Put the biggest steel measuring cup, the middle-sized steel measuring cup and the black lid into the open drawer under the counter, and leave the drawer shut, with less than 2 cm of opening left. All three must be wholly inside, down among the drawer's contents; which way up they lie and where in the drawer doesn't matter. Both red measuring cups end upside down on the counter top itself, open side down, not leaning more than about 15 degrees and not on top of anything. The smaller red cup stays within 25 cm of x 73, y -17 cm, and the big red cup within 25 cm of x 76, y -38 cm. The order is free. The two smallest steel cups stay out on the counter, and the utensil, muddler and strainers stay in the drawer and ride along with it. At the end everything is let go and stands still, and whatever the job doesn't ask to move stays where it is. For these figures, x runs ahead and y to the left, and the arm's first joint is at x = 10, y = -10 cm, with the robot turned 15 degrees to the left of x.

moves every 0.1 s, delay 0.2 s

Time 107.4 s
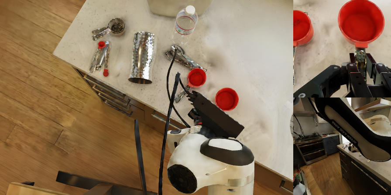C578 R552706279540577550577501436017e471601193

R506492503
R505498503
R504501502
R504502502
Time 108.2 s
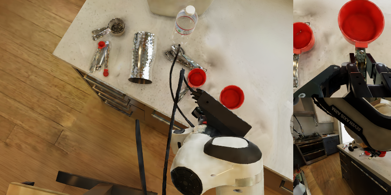C578 R554700279541576550578500437017e469599193

R501504503
R500503502
hold
hold
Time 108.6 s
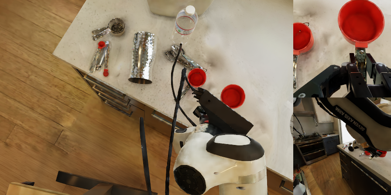C578 R555700280540577550578500438017e470600194

R499498500
R499498500
R499498499
R499498499
R499498499
R499498499
R499498499
R499498499
R499498499
R500498498
R499499498
hold
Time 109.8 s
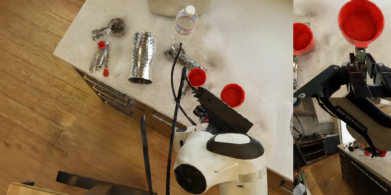C578 R555701280540577550578500438017e470601194

hold
R499501498
R499501498
R500500499502502503490
R502499499504504505490
R505495501511511511490
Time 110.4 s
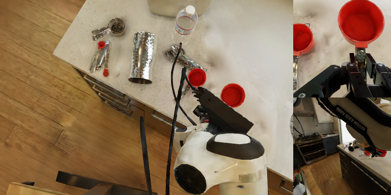C578 R555700280540577551578500438017e470601194

R509492503516516516490
R513490503521522522490
R515491503524525526490
R517492505526527529490
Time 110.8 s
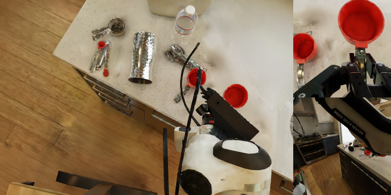C578 R555697280537575554570515431017e472601192

R517494507528528530490
R517494508528528530490
R517494508528528530490
R517494507528528530490
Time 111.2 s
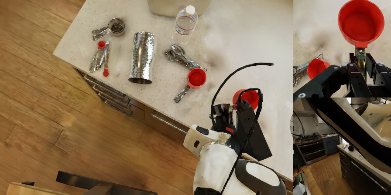C578 R560692281534569564541550424017e477602187

R517493507528528530490e519509479
R517494506527527532490e521511480
R517495504526526533490
R519497503524523536490
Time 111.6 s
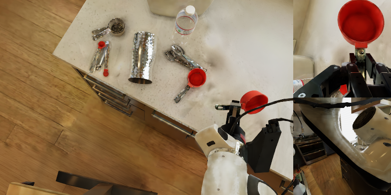C578 R564688283534560573501577436017e481604182

R519499505524521538490
R521499507524518540490e539534484
R524499509524516540490e546543476
R527499509525516540490
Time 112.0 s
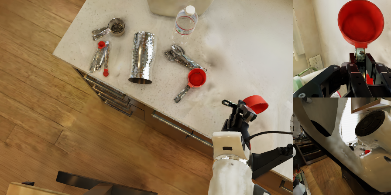C578 R566686283531554578459582460017e486607178

R531498508526516540490
R531499509527515541490e548560471
R529499510527515541490
R529498510527515541490
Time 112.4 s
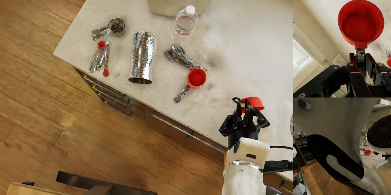C578 R569685284524548584424563486017e495615171

R529498509527515540490
R525504508524513536490
R523510506522512531490
R519520503516509522490
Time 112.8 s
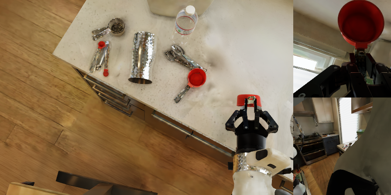C578 R575684285520537591404527510017e504627164

R516526501512507515490
R513527497508505509490e515545482
R511526494505504505490e512541480
R510522488503503502490
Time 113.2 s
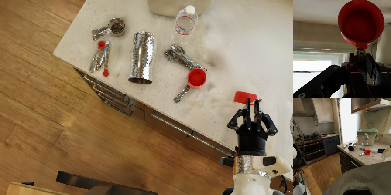C578 R577689286519529594402503519017e509638160

R510519483501503501490
R508519479500503501490
R504518477498503501490e499512476
R500520475497502501490e497509475
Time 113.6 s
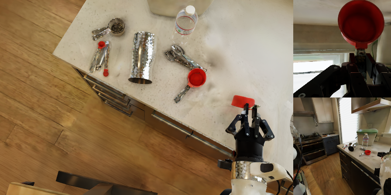C578 R577693282519526595402500520017e510645154

R499523473496502501490
R500528473496503501490
R499531475495503502490
R498536479494503502490
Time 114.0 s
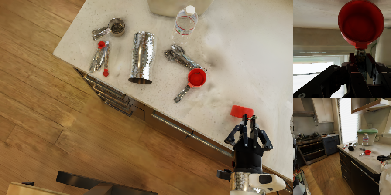C578 R576695274519527594402500520017e509646148

R500500500500500500490
R500500500
R501502499
R501504498
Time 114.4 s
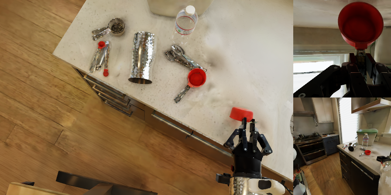C578 R575694273519527595402500520017e509645145

R501506498
R501507497
R502507497
R502507497
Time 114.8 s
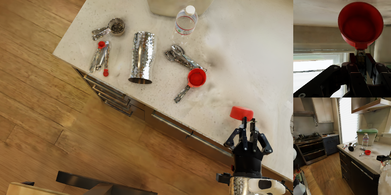C578 R575693273519526595402500520017e509645145

R502507498
R502507498
R502506499
R502505500
R502504500
R502503500
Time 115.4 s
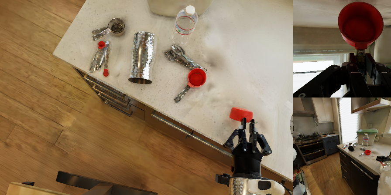C578 R575694272519526595402499520017e509645145

R502502500
hold
hold
hold
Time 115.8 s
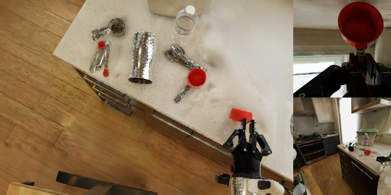C578 R575695272519527594402499520017e509645145

hold
R501498501
R500498504
R500498507501501500490
R498496517501504500490
R496494526501506500490
R492493535501507500490
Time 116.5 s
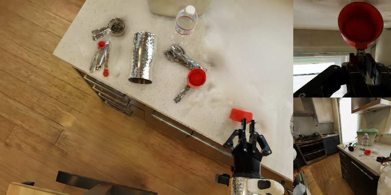C578 R576696272520528594402500521017e509645145

R489492538503508499490
R490493533504507499490e503559473
R491494527506507499490e502568474
R493497513507505500490
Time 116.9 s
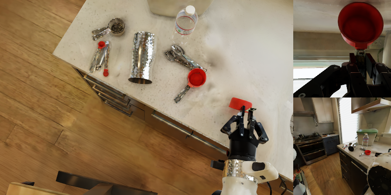C578 R575695283528532590404501529017e509648144

R497500501507504500490
R499503488507503501490
R499505479505503500490
R496508472503502500490
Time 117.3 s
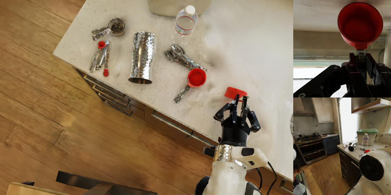C578 R571696290531531590405501532017e510659140

R493510470
R491514469499501500490
R489516469498501500490
R489520470497501500490
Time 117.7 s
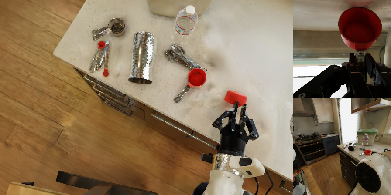C578 R571697283532529590406499534017e508663134

R489524469495500500490
R500500500500500500490
R500500500
R503493507
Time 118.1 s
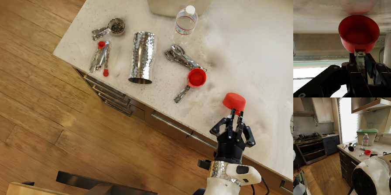C578 R569700279532529590406497534017e506664130

R503492507
R504492506
R505492504
R506492503
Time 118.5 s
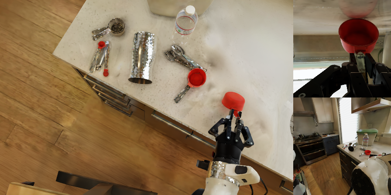C578 R568700279532530590406497534017e506664130

R506492502
R506492502
R505492502
R503493502
R502494502
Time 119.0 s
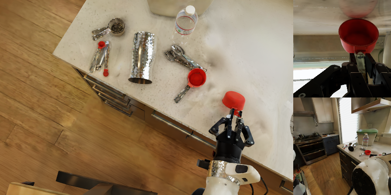C578 R569700280532530590406497534017e506664130

R500496501
R500498500
hold
hold
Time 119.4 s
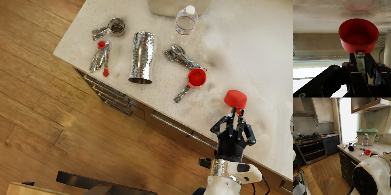C578 R570699280532529590406497534017e506664131

hold
R499500498
R499501497
R498503494499500499490
R497506491
R495509487498499499490
R493513482497499499490
R491517478497499499490
R489519475496499499490
R487521474496499499490
R500500500500500500490
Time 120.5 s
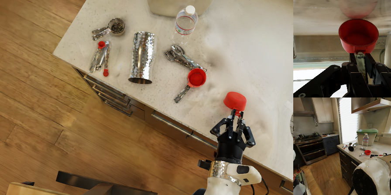C578 R570701279532530590406497535017e506664130

hold
R502495504
R502495504
R501496504
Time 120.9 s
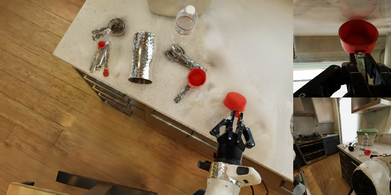C578 R570701278532530590406496535017e506664130

R501497503
R500499502
hold
hold
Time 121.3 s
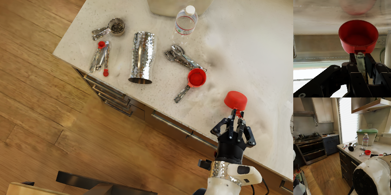C578 R570700279532530590406496535017e506664130

R499500504
R498499506
R495499512498500499490
R492500518
R487500524497500499490
R483501528497499499490e506503512
R481503527
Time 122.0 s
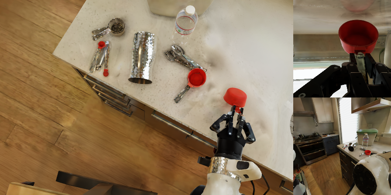C578 R569699283532531590406498535017e507663132

R482505524498500500490
R485509514498500500490
R488512505498501501490e500501501
R490517495497501502490e498495496
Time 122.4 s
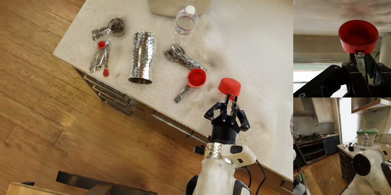C578 R565699291531533589406500533017e509663137

R492521488495501502490
R492524485493501503490
R491526484492501503490
R491529484492501503490
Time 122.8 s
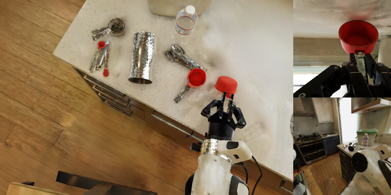C578 R563700293531535588406500533017e509662138

R492531484492500503490
R492531485494500504490
R493530487495500504490
R492528489496500503490
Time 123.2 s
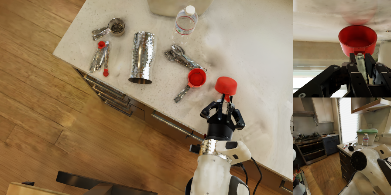C578 R563702291532539587406501534017e509658138

R491527490497500503490
R491524491498500503490
R491521492498500503490
R491518493
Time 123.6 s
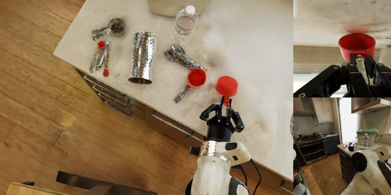C578 R563705289532541585406501534017e509656138

R491516494
R491516494
R491516494
R492514494
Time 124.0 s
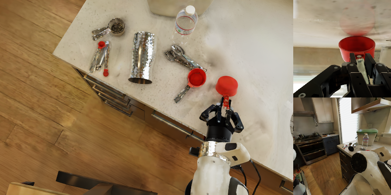C578 R563706289531542585406501534017e509657138

R494510496
R497504498
hold
hold
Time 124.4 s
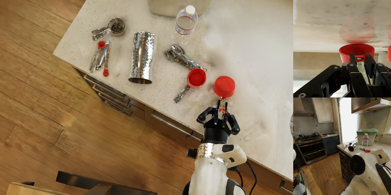C578 R561710288530544585406500534017e508657137

R501496502501500499491
R502494502
R503494502
R500500500500500500500
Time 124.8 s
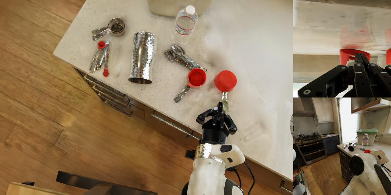C578 R560712287530545584406500534000e508657137

R500500500
hold
hold
hold
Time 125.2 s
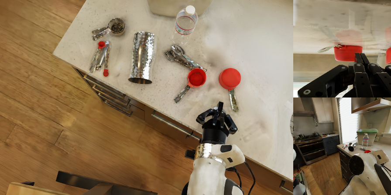C578 R560711287530544584406500534000e508657137

R496495501500502500530
R493488503500503500530
R478472505498505495527
R466460506495507490518
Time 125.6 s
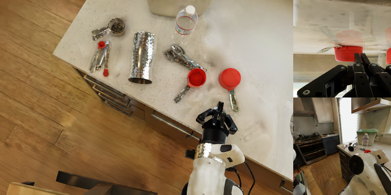C578 R560711287531545584406500535006e508657136

R452453504490504481510
R442452501486502475500
R448465496481495470500
R458477493477489466500
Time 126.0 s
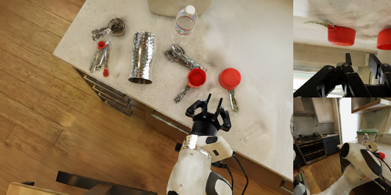C578 R551699291541544580409513539030e506653133

R476492492473483464500
R491499492471479463500
R498502495470475464500
R500502497470473465500
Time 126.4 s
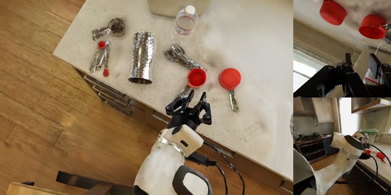C578 R538691292546544577414546525030e501639133

R503501500470472466500
R504499504470471466500
R504497507470471465500
R504495508471471465500
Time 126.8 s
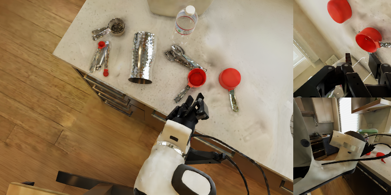C578 R537693290542549576433574490030e495622140

R504492508471471465500
R504491508471471465500
R504489507471471464500
R503487507472471464500
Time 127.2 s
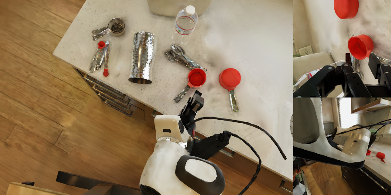C578 R536695291538556573467582454030e487608155

R503485506472470464500
R502484505472470465500
R501483505473470465500
R500482506473470466500
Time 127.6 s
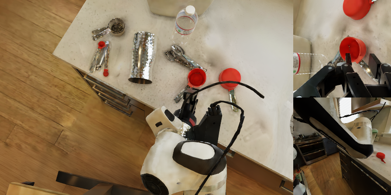C578 R536697292539563568509570429030e477600171

R496482505474471467500
R493483504474471467500
R482483500478474470500
R471484496481478474500
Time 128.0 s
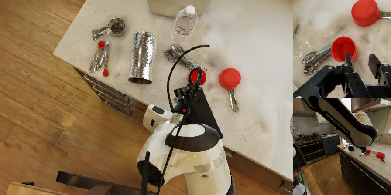C578 R537697292543567561547541422030e466595184

R462488490487484480500
R459492484491490484500e457483481
R467497485495494488500
R477502487496496491500
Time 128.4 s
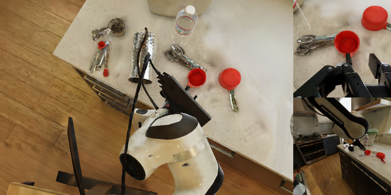C578 R530695293547566559570513429030e455592189

R488504491497497493500
R494506496497497494500
R497505500497496495500
R498504502497496496500
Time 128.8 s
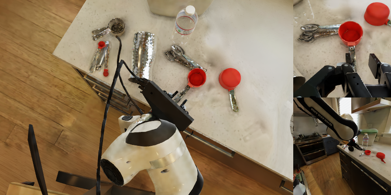C578 R524696289550564558573505431030e449590185

R497503504498496497500
R497502504498497498500
R497502505498497498500
R496502505499498499500
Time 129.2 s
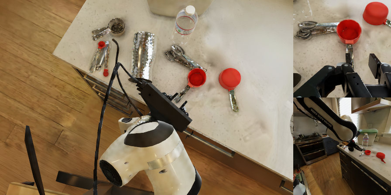C578 R524697289551564558574502432030e449590185

R497502505
R497502505
R497502504
R499502503
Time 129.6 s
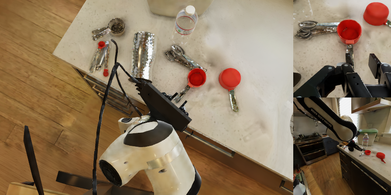C578 R524697289551564558574501433030e449590186

hold
hold
hold
hold
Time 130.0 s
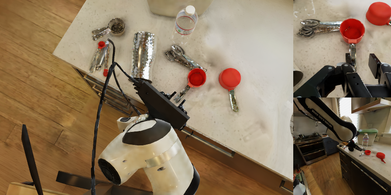C578 R523698290551564558575500434030e449590186

hold
hold
hold
hold
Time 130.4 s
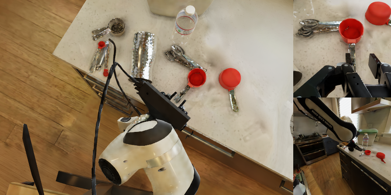C578 R524698290551564558575501434030e450590186

hold
R501502503
R502505504
R505513509
R508520513
R510526517
R512530520499501500500
R511529519
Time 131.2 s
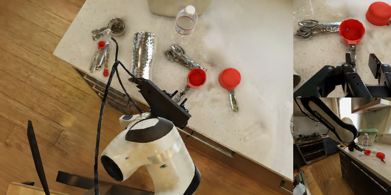C578 R525701291551564558575500433030e452591188

R510526518
R509521514
R508516511
R506512509
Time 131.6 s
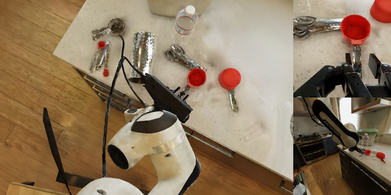C578 R528709296552564557574500433030e458595194

R505509507
R503507506e511505501
R502505505e511504499
R502504504
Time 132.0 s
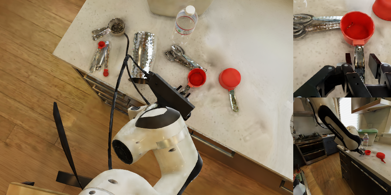C578 R530713298552564556574500432030e461597197

R503504502
R503503502
R502502502
R501501503
